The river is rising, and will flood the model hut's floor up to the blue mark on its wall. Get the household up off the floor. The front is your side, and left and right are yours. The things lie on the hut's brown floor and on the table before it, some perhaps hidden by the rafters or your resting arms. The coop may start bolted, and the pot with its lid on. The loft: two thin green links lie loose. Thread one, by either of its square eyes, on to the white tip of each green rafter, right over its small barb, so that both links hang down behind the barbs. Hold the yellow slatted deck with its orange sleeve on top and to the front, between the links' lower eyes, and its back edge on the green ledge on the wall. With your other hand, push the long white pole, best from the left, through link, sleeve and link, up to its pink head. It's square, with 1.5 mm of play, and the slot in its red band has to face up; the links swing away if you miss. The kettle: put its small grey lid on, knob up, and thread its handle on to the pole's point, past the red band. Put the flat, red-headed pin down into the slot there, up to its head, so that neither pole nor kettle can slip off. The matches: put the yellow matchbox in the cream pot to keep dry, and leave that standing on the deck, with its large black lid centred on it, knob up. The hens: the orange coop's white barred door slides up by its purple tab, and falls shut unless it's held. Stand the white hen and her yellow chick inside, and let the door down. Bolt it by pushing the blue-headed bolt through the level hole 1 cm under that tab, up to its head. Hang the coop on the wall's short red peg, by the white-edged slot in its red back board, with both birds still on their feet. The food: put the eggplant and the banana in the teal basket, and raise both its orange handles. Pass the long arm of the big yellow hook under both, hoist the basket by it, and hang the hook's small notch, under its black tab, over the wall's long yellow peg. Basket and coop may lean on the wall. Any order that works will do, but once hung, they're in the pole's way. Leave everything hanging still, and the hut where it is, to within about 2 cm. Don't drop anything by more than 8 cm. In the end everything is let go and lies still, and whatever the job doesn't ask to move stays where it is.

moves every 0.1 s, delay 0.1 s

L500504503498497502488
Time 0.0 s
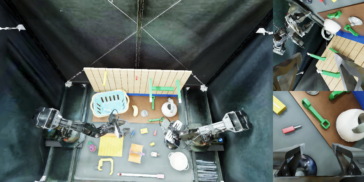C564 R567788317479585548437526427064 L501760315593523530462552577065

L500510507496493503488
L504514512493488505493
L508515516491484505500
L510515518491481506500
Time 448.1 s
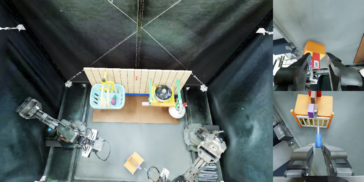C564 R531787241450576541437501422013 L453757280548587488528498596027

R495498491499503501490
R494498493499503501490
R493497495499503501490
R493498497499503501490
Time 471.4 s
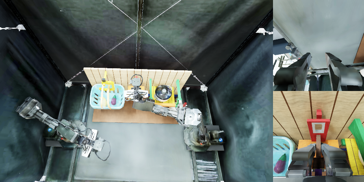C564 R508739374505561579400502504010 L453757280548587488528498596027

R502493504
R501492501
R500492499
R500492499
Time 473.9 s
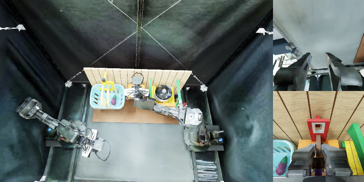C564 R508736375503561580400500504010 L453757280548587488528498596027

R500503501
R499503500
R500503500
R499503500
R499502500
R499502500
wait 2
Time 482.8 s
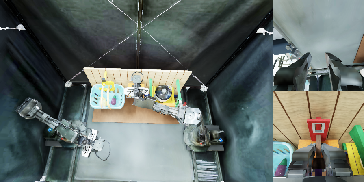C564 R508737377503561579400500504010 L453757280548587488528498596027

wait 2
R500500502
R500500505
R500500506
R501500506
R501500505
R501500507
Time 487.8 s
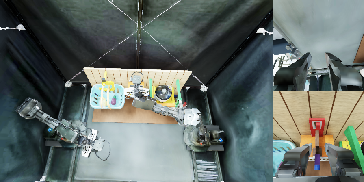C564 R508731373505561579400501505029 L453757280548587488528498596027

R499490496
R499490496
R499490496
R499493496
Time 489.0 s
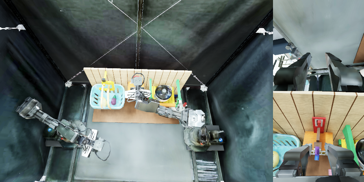C564 R509725364496563577400501494029 L453757280548587488528498596027

R520499410489471494500
R530503404489467493500
R542508406489466492500
R551515410489465491500
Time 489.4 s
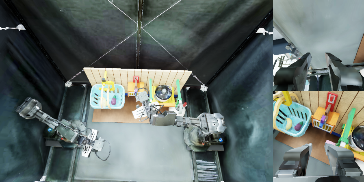C564 R516721332473573563409503458029 L453757280548587488528498596027

R557522418489466491500
R559528429490468491500
R557531441492471491500
R550532454494476492500
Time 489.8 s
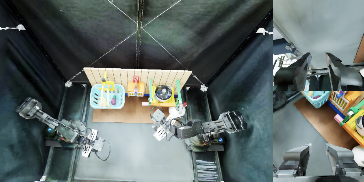C564 R534723307457580542432502427029 L453757280548587488528498596027

R539530467495481493500
R524526479497488493500
R510520489499495494500
R502517494500498495500
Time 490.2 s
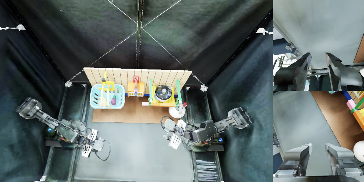C564 R550728294452584524452498412029 L453757280548587488528498596027

R499515497501499495500
R498515497501500495500
R498515497501500495500
R498515497501500495500
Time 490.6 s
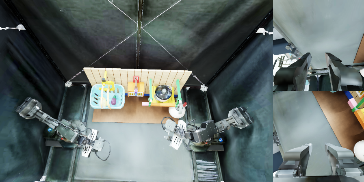C564 R551729293452585523453498412029 L453757280548587488528498596027

R498512498501500496500
R499508498
R499504499
hold
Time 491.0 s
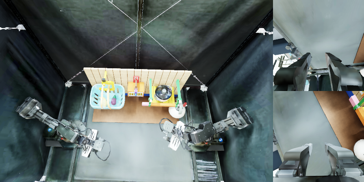C564 R550731293455586524453500412029 L453757280548587488528498596027

hold
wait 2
L505497508500496499507
L511492517501491499507
L518487526502486498500
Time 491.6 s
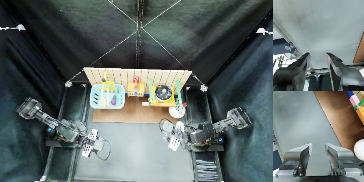C564 R550732293455586524453501412029 L454757281548587489526498597031

L522484531502484498500
L520485528502486498500
L521483529502485498500
L522482531502484497500
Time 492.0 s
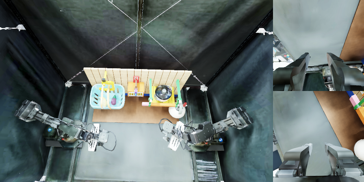C564 R550732293455586524453501412029 L460753291550586500509495600033

L520483528502485497500
L520482529502485497500
L520481531503485498500
L519483529503486498500
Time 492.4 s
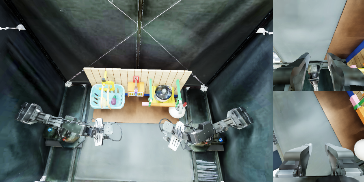C564 R550732293455586524453501412029 L468748300551585511490492599033

L519482530502485497500
L520480532502484497500
L518482531502485497500
L518481532503485497500
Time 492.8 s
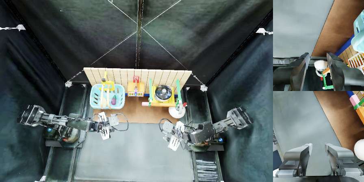C564 R550732293455586524453501412029 L474743311549584523472490596033

L518481533503484497500
L516482530503486497500
L517482532503485496500
L518480534503484496500
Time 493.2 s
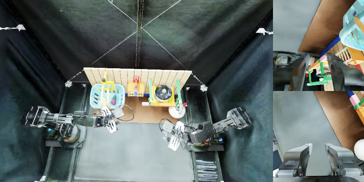C564 R550732293455586524453501412029 L481738321546582534456488589033

L515482531503486496500
L515482532503485496500
L516480535503484496500
L514483531503486496500
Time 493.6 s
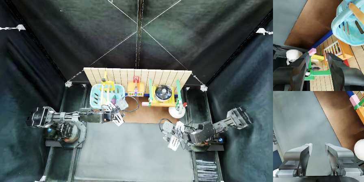C564 R550732293455586524453501412029 L487734332542579544440487579033

L514483533504485496500
L515482535504483495500
L512484530504486496500
L511484532504485495500
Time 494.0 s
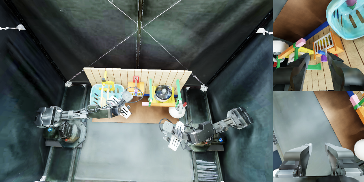C564 R550732293455586524453501412029 L493730342535576554426487566033

L513483535504483494500
L510486529504486495500
L510485531504485495500
L513485534505482494500
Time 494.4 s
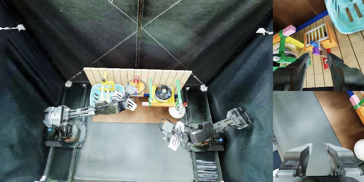C564 R550732293455586524453501412029 L498727353528573562415488552033

L508487526504487495500
L507488526505486495500
L509487529505483493500
L506488522504487494500
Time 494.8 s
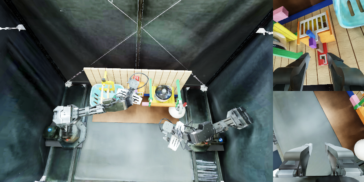C564 R550732293455586524453501412029 L503726362519569570407490536033

L504491522504486495500
L505492521505485494500
L504492519505487494500
L502493517504488495500
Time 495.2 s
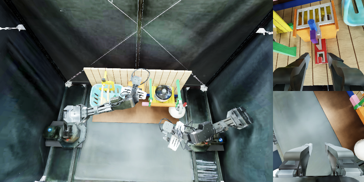C564 R550732293455586524453501412029 L507727369511566575402494520033

L501493515504489495500
L499493513504490495500
L498492509503493496500
L497492507502495497500
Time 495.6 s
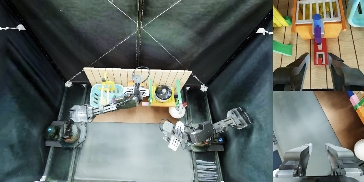C564 R550732293455586524453501412029 L509729373504563578400496508033

L496493507502496497500
L496495508502496497500
L496495508502496497500
L496493506502497497500
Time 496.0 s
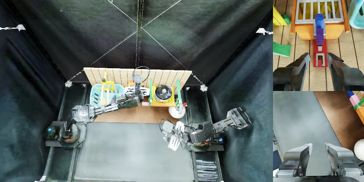C564 R550732293455586524453501412029 L509730375502563578400497504033

L496490505502498497500
L496489504502498498500
L496489503502499498500
L495488503502499498500
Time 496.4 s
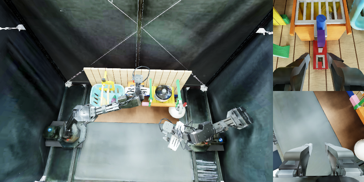C564 R550732293455586524453501412029 L509731375501562578400498503033

L496488502502499497500
L495490501
L496490501
L497493501
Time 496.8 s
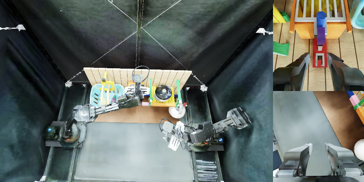C564 R550732293455586524453501412029 L509730376501561579400499502033

L498497501
L499498500
hold
hold
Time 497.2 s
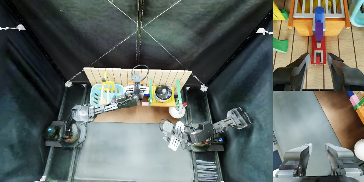C564 R550732293455586524453501412029 L508728376501561579400500502033

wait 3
L500505503
L500510507
L500513510
L500514511
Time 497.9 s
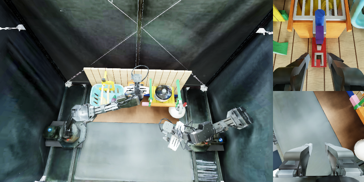C564 R550732293455586524453501412029 L509731377502561579400500502033

L500513510
L500512508
L500510506
L500507504
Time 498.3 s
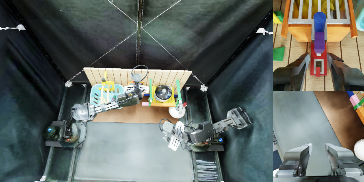C564 R550732293455586524453501412029 L509734380501561580400500502033

L499506504
L500506504
L499506505
L500508505
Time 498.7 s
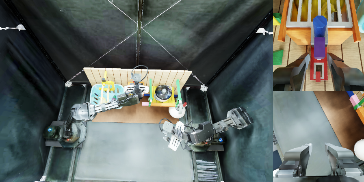C564 R550732293455586524453501412029 L509737382502561579400500502033

L499505505
L500503502500500501467
L500502501500500501467
L500503501499500501481
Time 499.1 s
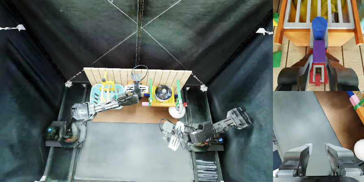C564 R550732293455586524453501412029 L509738383502561579400500502015

L500502501500500501492
L500502501500500500492
L500502501500499501492
L500502501
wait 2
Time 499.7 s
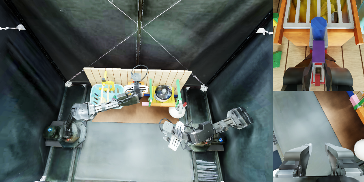C564 R550732293455586524453501412029 L508738383501561579400500502010

L500502501
L501502500
L501502501
hold
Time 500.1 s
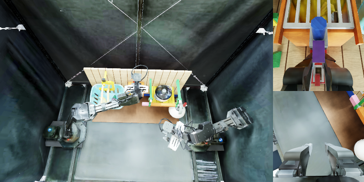C564 R550732293455586524453501412029 L508738383501561579400500501010

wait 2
L500499500
L501496499
L501494499
L501491497
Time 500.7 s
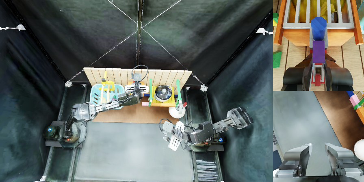C564 R550732293455586524453501412029 L509738383500561579400499501010

L500492496
L501492493
L501491491
L502492488
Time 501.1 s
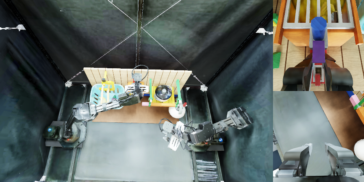C564 R550732293455586524453501412029 L508738383499561579400498500010

L502491487
L501491486
L501492488
L501491490
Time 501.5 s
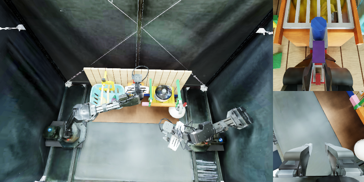C564 R550732293455586524453501412029 L508738381498561579400497500010

L501492491
L501491491
L501491491
L501491492500502497492
L501492492
L501492492
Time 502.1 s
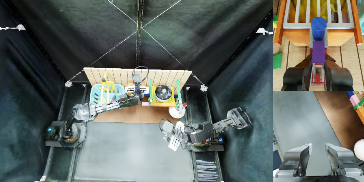C564 R550732293455586524453501412029 L508738381499561579400498500010

L501492493
L501493493
L501493493
L501493493
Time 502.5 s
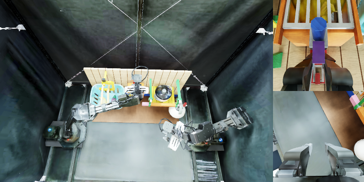C564 R550732293455586524453501412029 L508738381500561579400498501010

L501493494
L501493495
L501493494
L501493494
L501493495
L501494495
L501494495
L501494495
L501494495
L501492497
L501491500
L501491502
L501490505
L501491504
L501492505
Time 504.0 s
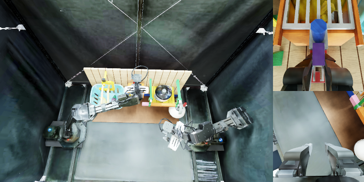C564 R550732293455586524453501412029 L508737380500562579400499501010

L501496505
L500496505
L500497506
L498497507
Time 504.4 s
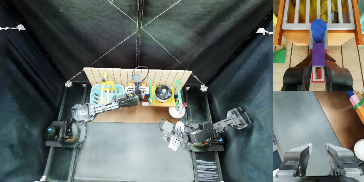C564 R550732293455586524453501412029 L509736379502561579400500502010

L498497508
L498499507
L498500506
L499501504
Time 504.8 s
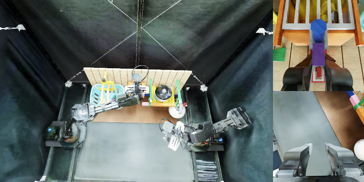C564 R550732293455586524453501412029 L509735380502561579400500502010

L499501502
hold
L500503500
L500502500
L500503500
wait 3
L500502500
hold
L500502498
L500502496
L500502494
L501501493
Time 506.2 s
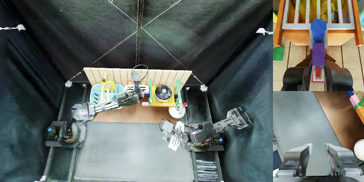C564 R550732293455586524453501412029 L509735381501561579400500502010

L501501492
L501501490
L501500492
L501497493
